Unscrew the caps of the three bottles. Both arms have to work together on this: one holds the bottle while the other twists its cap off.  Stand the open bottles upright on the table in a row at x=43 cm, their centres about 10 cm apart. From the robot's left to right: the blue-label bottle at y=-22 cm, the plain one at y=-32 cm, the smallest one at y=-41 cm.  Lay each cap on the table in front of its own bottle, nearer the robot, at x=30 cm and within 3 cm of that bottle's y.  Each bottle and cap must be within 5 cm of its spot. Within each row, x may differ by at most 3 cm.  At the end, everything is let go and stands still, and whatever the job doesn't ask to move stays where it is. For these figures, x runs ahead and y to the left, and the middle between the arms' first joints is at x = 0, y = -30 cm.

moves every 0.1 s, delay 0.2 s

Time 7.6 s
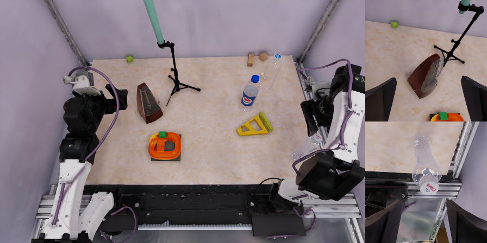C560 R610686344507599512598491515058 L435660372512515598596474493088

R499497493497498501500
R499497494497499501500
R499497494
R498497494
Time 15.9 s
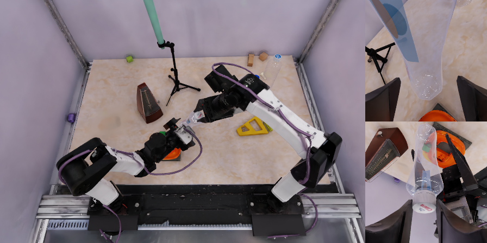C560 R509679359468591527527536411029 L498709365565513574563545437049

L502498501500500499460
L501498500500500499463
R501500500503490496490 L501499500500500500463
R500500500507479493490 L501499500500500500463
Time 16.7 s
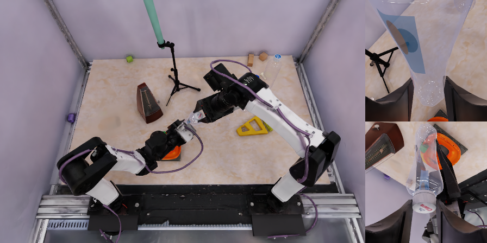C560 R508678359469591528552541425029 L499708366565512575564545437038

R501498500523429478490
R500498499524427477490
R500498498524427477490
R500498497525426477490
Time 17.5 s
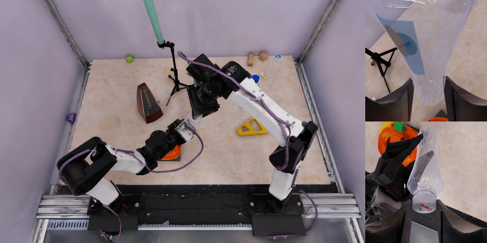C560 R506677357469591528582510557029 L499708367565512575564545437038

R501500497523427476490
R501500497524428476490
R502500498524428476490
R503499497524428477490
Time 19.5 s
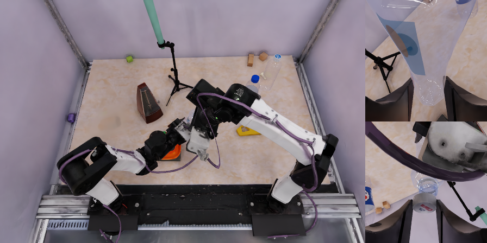C560 R510673353471591528409464521029 L499705367565508575565544439038

R503493499 L499507499498501503490
R502493499 L500505499
R502495500 L500503499
R501496500
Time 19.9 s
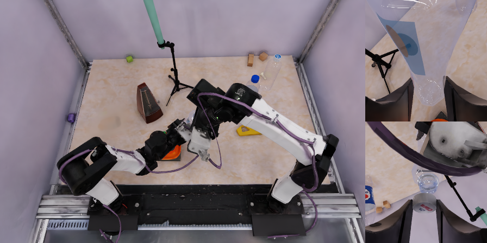C560 R511672352471592528409465521029 L499707367565511575564544438038

R501498500
L501498500
L501498500
L501498500
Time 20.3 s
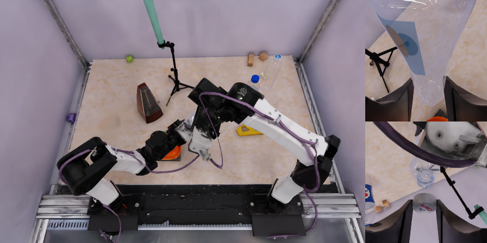C560 R511671352470591528409464520029 L499708366566512575564544437038

L500498500
L500498500
L500498501
L500498500
R502501501499501500490 L504500504499500498490
R504502502 L508501508498501497490
R510502503499504500490 L518506518494504493490
R516503504499505499490 L527509528491506490490
R524505506498508499490 L541508541488508484490
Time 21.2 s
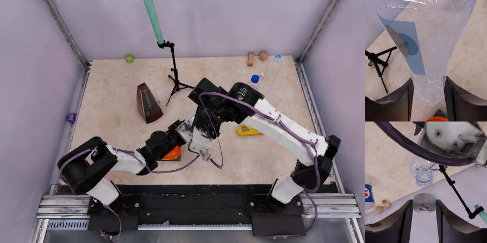C560 R512671353470591528409464521029 L500710367566514573563543435038

R530510507497510498490 L550506546486510481490
R534513508496512497490 L558505549485511479490
R535515507496513497490 L560506550484512479490
R534516507495513497490 L558508545486511482490
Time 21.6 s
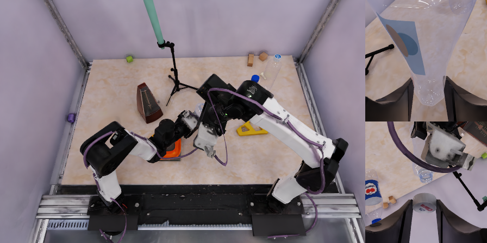C560 R521670356472591531412463529029 L513717384573515567563524426038

R534518506495513497490 L554512541487510485490
R531521507495512497490 L545518532489508489490
R528526506495511497490 L537522526490506492490
R522531505494510498490 L525523517492504496507
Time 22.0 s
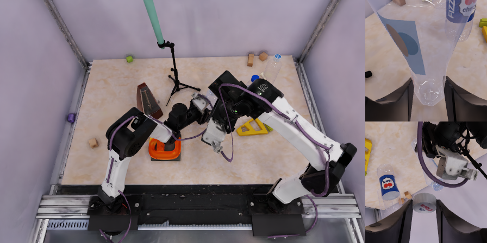C560 R530672358477592532415465539029 L527720396579510560559509420038

R517533506495510498490 L517520512494502497500
R512535507495509499490 L510514508496501498500
R510537507495508500490 L507508507498501498500
R510538508495508500490 L504507505
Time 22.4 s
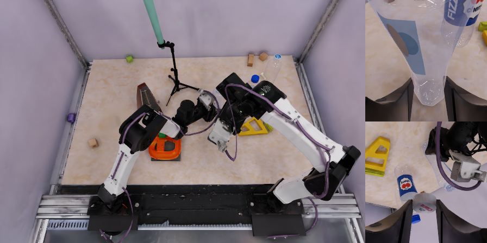C560 R538682359484594529418471549029 L533726400582510557557503418038

R510537508496508500490 L503507504
R509536508496508500490 L502507504
R509537507496508500490 L502507504
R509538507495508500490 L502507504
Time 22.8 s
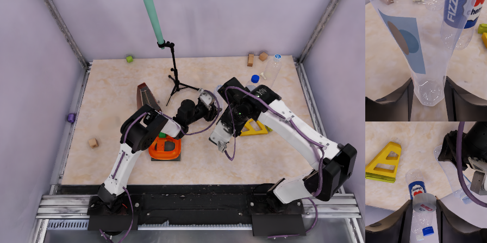C560 R541691361488596526420475555029 L534726400582510556556503417038

R508540506494508500490 L502507503
R506541506493507499490 L500507502498499500514
R504545505492506498490 L499506500498499501510
R502548504491505497490 L499506499498499501507
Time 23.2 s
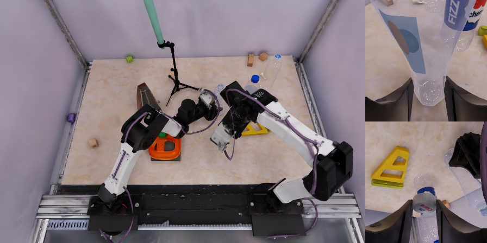C560 R545699362490597524424477560029 L535726401582509556556501417040

R501550502490504497490 L499503500
R501548502490504497490 L499497501500499500532
R501547501490504497490 L499494501501499500532
R501543500491504497490 L495492497501500500524
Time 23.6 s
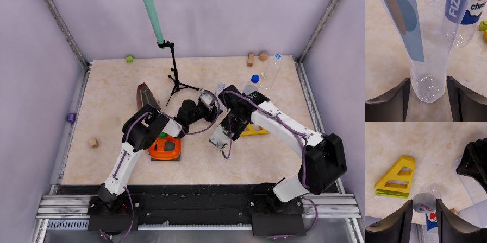C560 R545711364494598517425484564029 L534729401582512556556500417068

R501540498492504498490 L490489494
R502532497493504498490 L477483485
R503527497493503498490 L466475478
R503522496494503499490 L456456473504499499500
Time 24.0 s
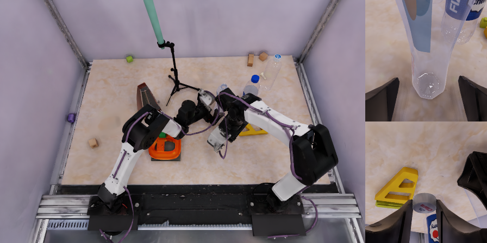C560 R545718365496599513426488566029 L530734398581518556557498418080

R503519495495503499490 L453438473508499497500
R497520496494501498490 L446429471509498502500
R493523497493500497490 L440431470508496508500
R481531502491497496490 L433438468506495516500
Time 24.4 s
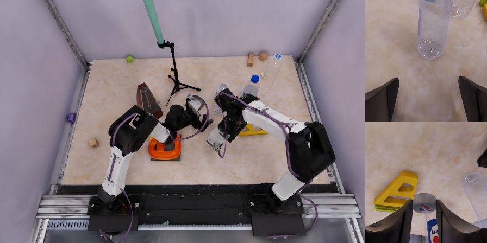C560 R545720366495599513426488566029 L516726390579520558560498420080

R470535509490495496490 L428448466503493522500
R463538513491493497490 L430463465501494529477
R464542511492493497490 L434479464499496534477
R476541504493495498507 L446493464499500540483
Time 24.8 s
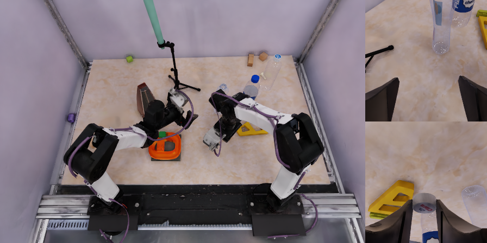C560 R539728369499600506424496565029 L497699382573522565565511425075

R485537501494496498500 L455495466501504543500
R491528498496497499500 L463487470504507545500
R493521498497498499500 L466480469507509545500
R494515496497498500500 L469478469508513544500
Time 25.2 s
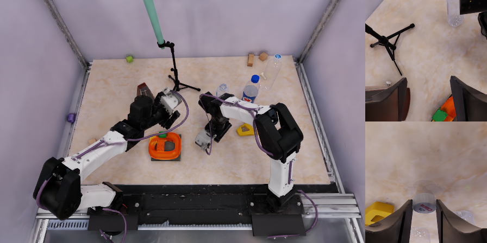C560 R534737371502600501422500563030 L483692374561543567558533426058

R495513494497498499500 L469478471509515543500
R496512493496498499500 L471479474509518541500
R497513492496498499500 L475479476509521540500
R497513492496498498500 L478478477508524538500
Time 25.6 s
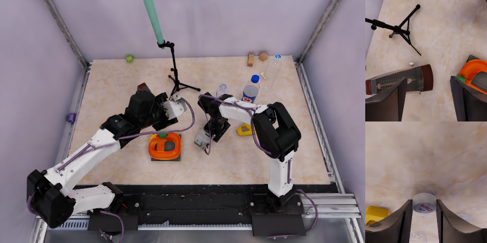C560 R534738372500600503422499562030 L477684367550559564532556423058

R498513492496498498500 L481476478508526537500
R498511492496498498514 L483479480507526535500
R499506494497499499510 L485484481506525535500
R500501497498500500526 L487491484504521529500
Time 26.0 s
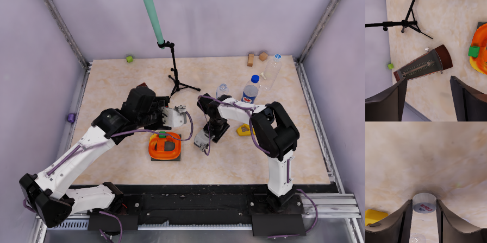C560 R533741371502600500421501561032 L473674362543568559496567425058

R501499498499500500517 L489494487503517524500
R501495498500500500514 L491497491502511516500
R501490499 L494498493501507511500
R501479499502500502500 L497499495501505506500
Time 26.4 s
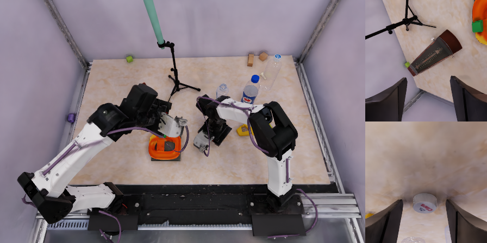C560 R533741371502600500421501561057 L471671359536576554470565430058

R500468500504500503500 L499498497501504504500
R500453502507502506500 L500497498502504503500
R501441504510504509500 L500497498502503502500
R506439506510511516500 L501497498501503502500
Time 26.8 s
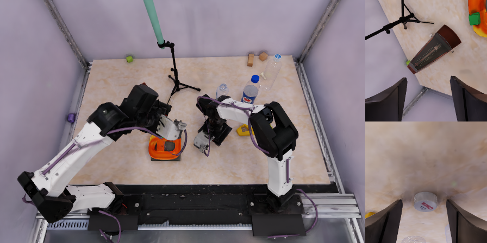C560 R533738371501600501421500561058 L470672358534577553466563430058

R512443506510517521500 L501497498
R522453507508527529530 L500497499
R531465507506534535530
R532471508505539541521
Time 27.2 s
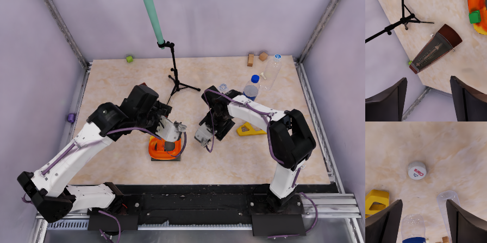C560 R534721372484598512429480567067 L470671358534577553463563432058

R527472512506541546500
R523470515508541549500
R520469518510541550500
R520471520511541551500
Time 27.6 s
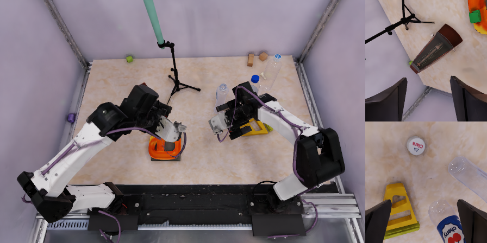C560 R546716373458586527472459587088 L470671358534578553462563432058

R520471521511541551500
R522474523512541552500
R523474524513541551500
R526473525515542551500
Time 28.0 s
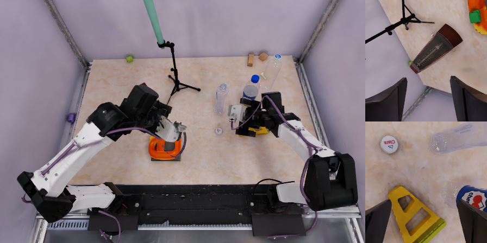C560 R555715375443563554530455584088 L470671358534578553462563432058

R528470526516542551500
R529468528518540548500
R531468529519539544500
R529473527517534536500
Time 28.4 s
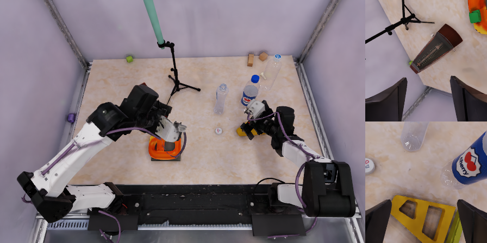C560 R561717378449537578576476560088 L470671358534578553462563432058

R527475524516530529500
R522472521516522520500
R518474517515516513500
R514475512513511508500
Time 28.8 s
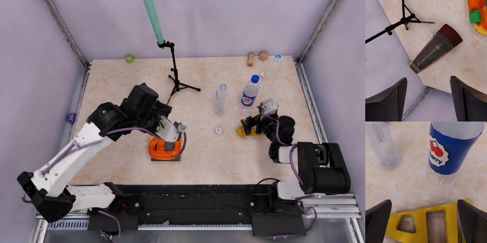C560 R566719384465521591593499536088 L470671358534578553462563432058

R512478507511508505500
R511481504509507503500
R511484503508506502500
R510487502506506502500
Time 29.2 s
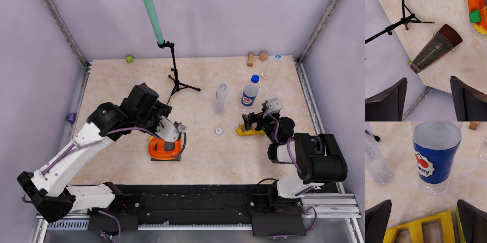C560 R567716386468514593595501533088 L470671358534578553462563432058

R510488501505506502500
R508490501505505502500
R506490501504503501500
R505491502504502500500
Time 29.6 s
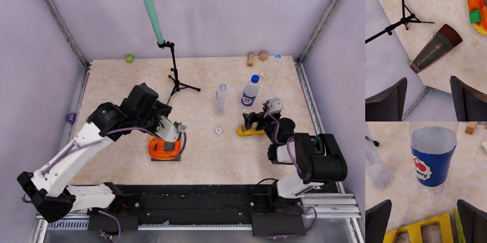C560 R568715386470512595595502530088 L470671358534578553462563432058

R503495501
R501497501
hold
hold
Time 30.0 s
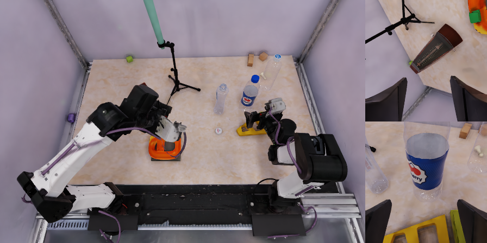C560 R569713387472509596596501528088 L470671358534578553462563432058

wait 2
R498503506
R496506513
R493512528
R491515542
R488511549
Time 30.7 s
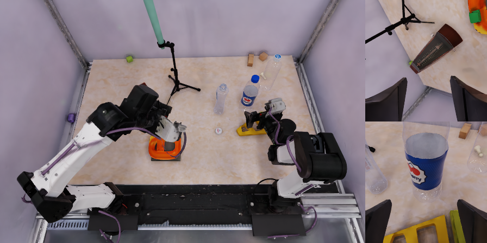C560 R570716389473511596596502527088 L470671358534578553462563432058

R486507548504499500500
R488500537504499500500
R490497527503500500500
R491496515 L500499500
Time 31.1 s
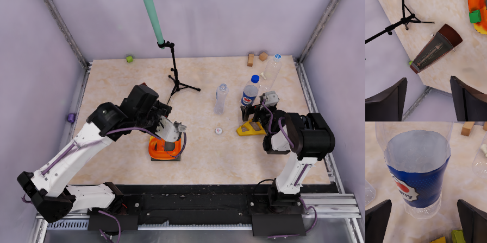C560 R568721403473511596596501527088 L470671358534578553462563432058

R492498510 L500499499500502501500
R493501506 L501497498500504503500
R493502506 L501496496501507504500
R493502506 L501494495501510506500
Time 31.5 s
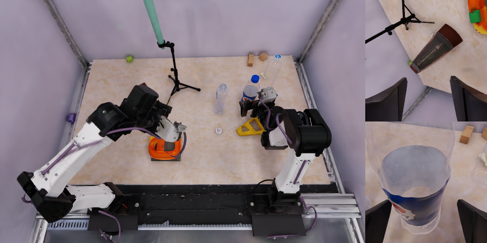C560 R567719405474509596597501526088 L470670358534578553461563433058

R493502505 L502496493500512508500
R494502505500498500460 L502495491499515510500
R496503503500499500460 L504496490499516511500
R498502502499499500460 L505498488498518512500
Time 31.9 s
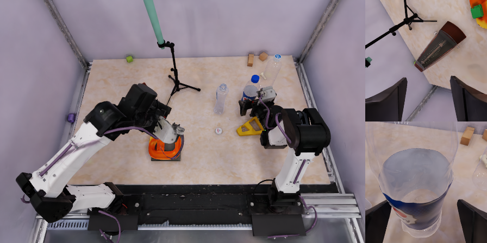C560 R566719406473509596596500527076 L470668357534578552454563437058

R498501500500499500460 L505500487497518512500
R499497498499499500460 L504499487497518512500
R499493498499500500460 L504499487497518512500
R498483493 L504499486497519512500
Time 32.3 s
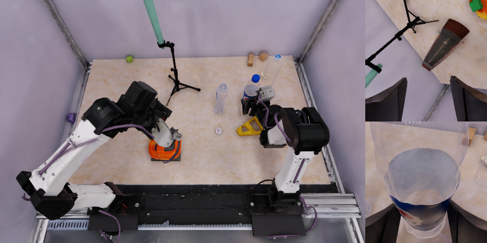C560 R566720406473509596596500527058 L470664355533581548438557446058

R497473488500499500490 L504500486497519512500
R493460475502498499490 L504500486497519512500
R489456462503497498490 L504500485497519512500
R481462444501496496490 L504500485497519512500
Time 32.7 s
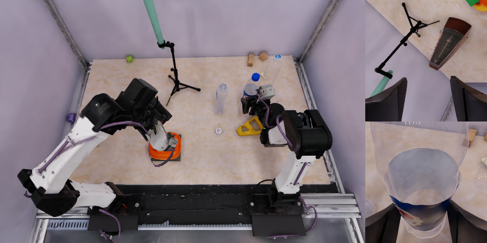C560 R565711404472507596596500528058 L471662353532584543426551456058

R476468434501495494490 L503500485497518512500
R471479430500494492490 L504502486496517512500
R468489431500495490490 L504504487496516512500
R461504443499495488490 L507508490496514510500
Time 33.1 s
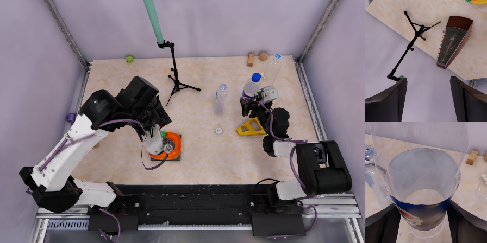C560 R556695387466499594594496534058 L472660351531587540417545467058

R455518453497496487490 L508512491496512509500
R448533471497498485490 L511516494497510507500
R443539484499499483490 L514518497497507505500
R440536494504500484490 L516522500497505504500
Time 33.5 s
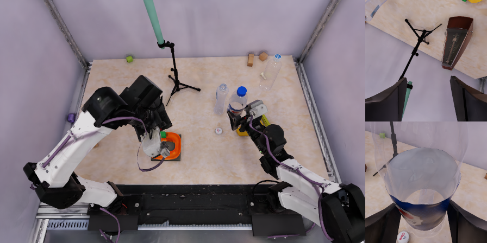C560 R533692369452499588587487548058 L475661350529589535411538476058

R437526501510500486490 L517527503497503504500
R434501505516500492490 L516528504497502503500
R428480509521498499490 L514526504498502503500
R436476509519498502490 L510520503
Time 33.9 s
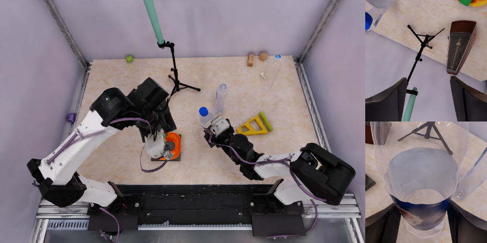C560 R513712365446515583578470555058 L478665350528590533410537478058

R446482507516498501490 L508517502
R464486505512499500490 L505514501
R474488504510500500490 L504514500498501502500
R488489503507501500490 L502513499498501503500
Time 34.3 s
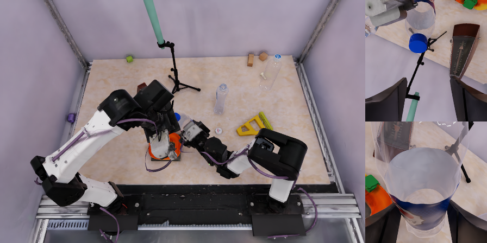C560 R492711366442505581574462555058 L480667352529589534410537478058

R496489503505501501490 L501513498498501503500
R501490502504501501490 L501512498497501503500
R501490502504501501490 L501512498497501503500
R501490502503501501490 L501510498498501503500
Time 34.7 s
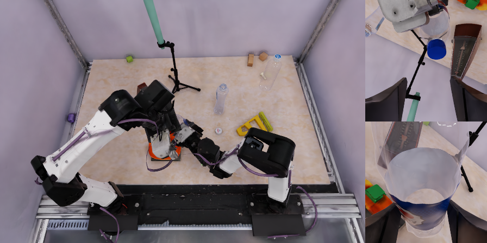C560 R489711366442502581574459554058 L481668352529590534410537478058

R501491501503500501490 L501508498498501502500
R500492501 L501505498
R500493501
R500494501
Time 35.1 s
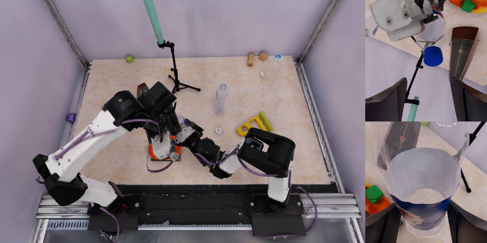C560 R489710367442501582574458553058 L481670351527591532409535478058

R500496500
R500497500
R500497501
R501498500
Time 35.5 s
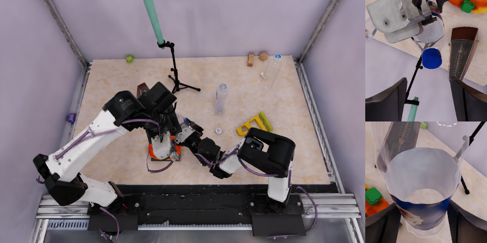C560 R489709367442500582574458552058 L481670351527591532409535478058

R500498500
R500498500
R500498500
R501498500
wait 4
R500502500
R500502500 L500504502
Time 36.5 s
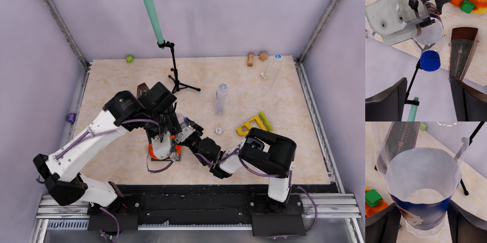C560 R489708367442499582574458552058 L481670351527591532409535478058

L501508504
R500502500 L503515507
L504518510
L504515510
L504509509
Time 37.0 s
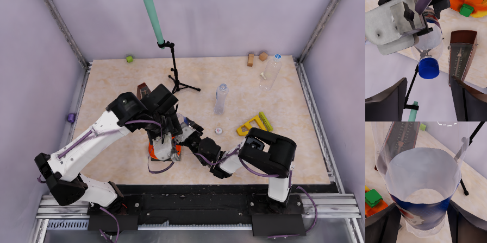C560 R489708367442499582574458552058 L482675352526592530408533478058

L502501508503499498500
L500498507502499498500
L499497505
L497497504
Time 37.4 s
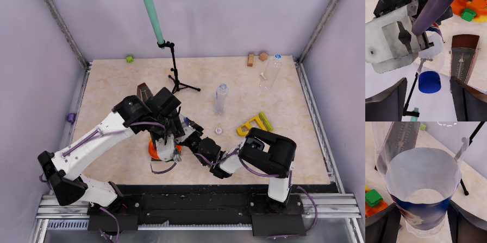C560 R489708367442499582574458552058 L483678353527591531408534479058

L497497503
L497497503
L498498503501499500460
L499498502501499500460
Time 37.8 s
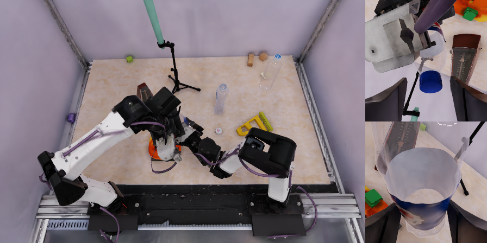C560 R489708367442499582574458552058 L483678353527591531408534479058

L499498501501500500460
L499498501501500500470
L500498501498489496470
L500498502494478492470
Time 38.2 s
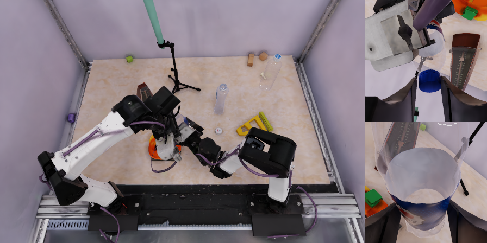C560 R489708367442499582574458552058 L483678354527591531409534478031

L501497502489460486490
L501497503484445482490
L501496503481435478490
L499496502479429477490
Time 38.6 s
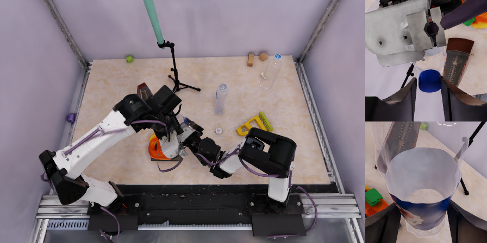C560 R490708367442500582574458552058 L483678354528591530420539454031

L498495501479427476490
L497495499478426476490
L495495499477425476490
L494495498476424476490
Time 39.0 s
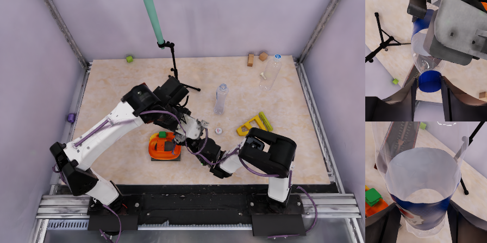C560 R489708367442500581574458553058 L485677356527591531481537409031

L494496497476425476490
L494497496476425476490
L494499494475426477490
L494499493474426477490
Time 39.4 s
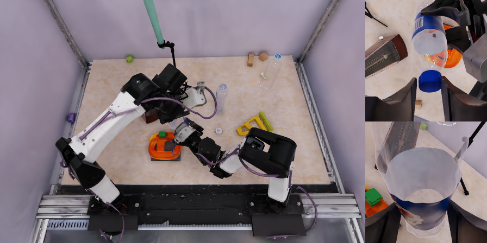C560 R489708367441500581573457553058 L484676358528591532543518412031

L495500493474427477490
L496500492473427476490
R501499501 L496500491473427476490
L497500489473428475490
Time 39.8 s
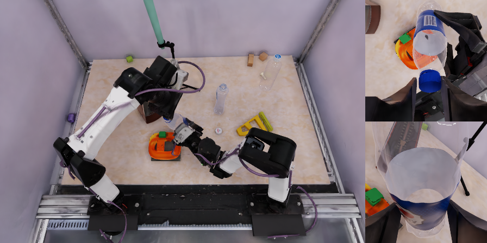C560 R489708366441500581573457553058 L481676359526591533591488459031

L498500488474428474490
R501498501 L500499487475428474490
R501498501 L500498487475428474490
L501498487474429474490
